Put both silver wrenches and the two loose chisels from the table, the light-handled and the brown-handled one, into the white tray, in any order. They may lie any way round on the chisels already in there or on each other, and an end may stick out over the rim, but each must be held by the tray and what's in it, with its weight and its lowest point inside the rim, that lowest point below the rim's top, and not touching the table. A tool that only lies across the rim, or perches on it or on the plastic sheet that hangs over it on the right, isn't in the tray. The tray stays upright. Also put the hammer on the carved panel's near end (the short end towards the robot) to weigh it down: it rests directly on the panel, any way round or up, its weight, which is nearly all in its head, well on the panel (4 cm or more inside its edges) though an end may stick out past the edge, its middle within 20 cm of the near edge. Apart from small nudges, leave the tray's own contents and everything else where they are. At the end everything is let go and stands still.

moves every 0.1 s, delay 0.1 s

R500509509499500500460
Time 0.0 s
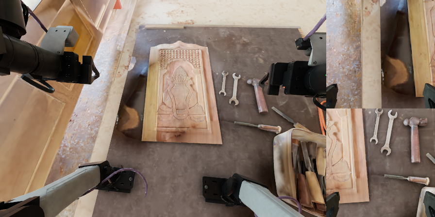C566 R573577296506588547599499489090 L435577309504588548600501490090

R501519518499501500460
R502529527497501500472
R502533533496502501492
R502530536497503501500
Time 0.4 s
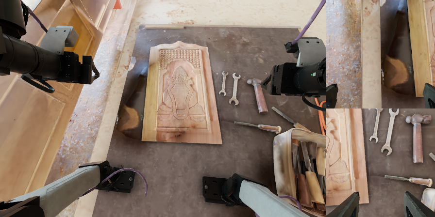C566 R573582299506589544599499490047 L435577309504588548600501490090

R503529536497504500500
R502529535497505500500
R502530534496505500500
R502530534496505501500
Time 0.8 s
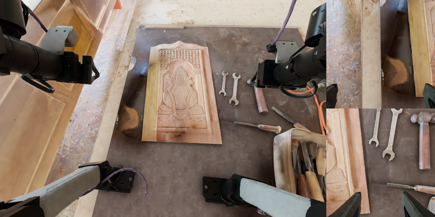C566 R573593310505593537599500488043 L435577309504588548600501490090

R502529534496505501500
R502527536497504500500
R502524537498504500500
R502525537498504500500
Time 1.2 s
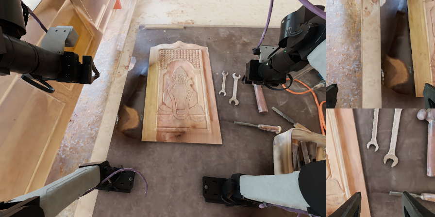C566 R574605319505596529599500484043 L435577309504588548600501490090

R502526536497504501500
R501527535496504501500
R500528534496504501500
R500528533496504501500
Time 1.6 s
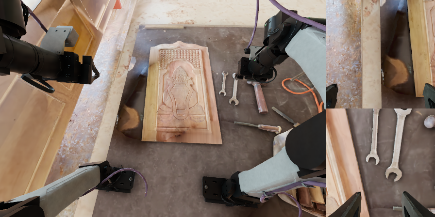C566 R575615329504597523598500481043 L435577309504588548600501490090

R499529531495504501500
R500529531495504501500
R499530528494504501500
R498522517494503501500
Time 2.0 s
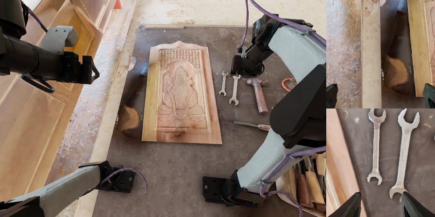C566 R575624341504598519598500478043 L435577309504588548600501490090

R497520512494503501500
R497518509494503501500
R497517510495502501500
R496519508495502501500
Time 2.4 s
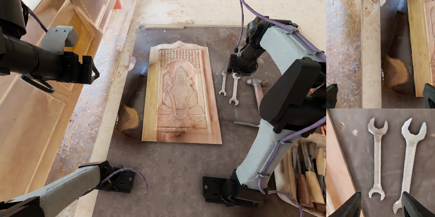C566 R576630347504599517597501475043 L435577309504588548600501490090

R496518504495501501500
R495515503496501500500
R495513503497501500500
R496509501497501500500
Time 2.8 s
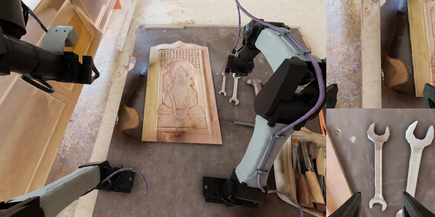C566 R576635349503599514597501474043 L435577309504588548600501490090

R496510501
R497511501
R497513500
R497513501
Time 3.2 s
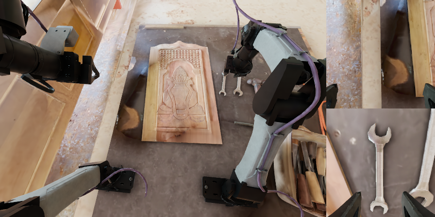C566 R576636350503599514597501474043 L435577309504588548600501490090

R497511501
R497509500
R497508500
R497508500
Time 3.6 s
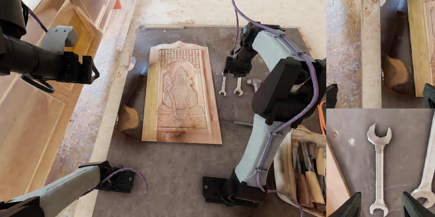C566 R576637350503599513597501474043 L435577309504588548600501490090

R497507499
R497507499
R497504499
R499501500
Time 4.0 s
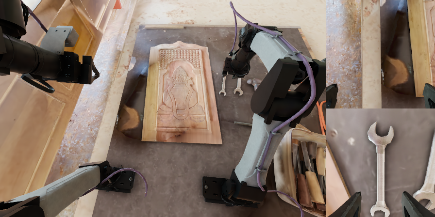C566 R575639350503599512596500474043 L435577309504588548600501490090

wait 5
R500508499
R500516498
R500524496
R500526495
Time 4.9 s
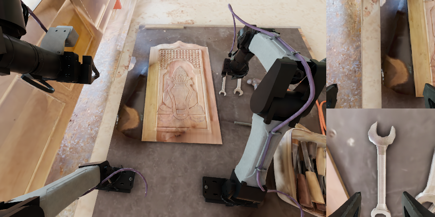C566 R575642350503599512596500474043 L435577309504588548600501490090

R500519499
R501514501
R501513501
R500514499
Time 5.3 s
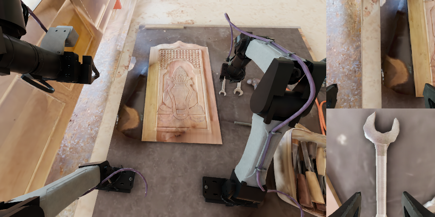C566 R575647349503599511596500474043 L435577309504588548600501490090

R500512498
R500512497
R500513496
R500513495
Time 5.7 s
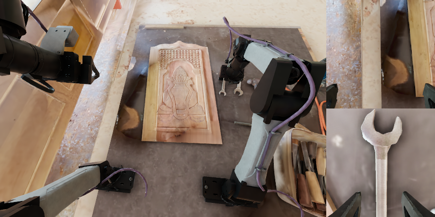C566 R575650349503599512596500474043 L435577309504588548600501490090

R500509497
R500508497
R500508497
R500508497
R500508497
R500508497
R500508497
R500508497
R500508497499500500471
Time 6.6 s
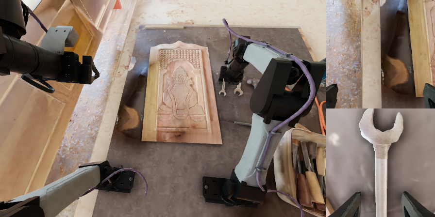C566 R575651348503599512596500474043 L435577309504588548600501490090

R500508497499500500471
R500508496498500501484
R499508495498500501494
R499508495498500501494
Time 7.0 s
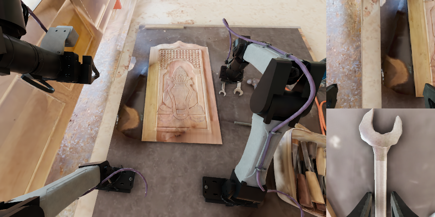C566 R575651349504599513596500474020 L435577309504588548600501490090

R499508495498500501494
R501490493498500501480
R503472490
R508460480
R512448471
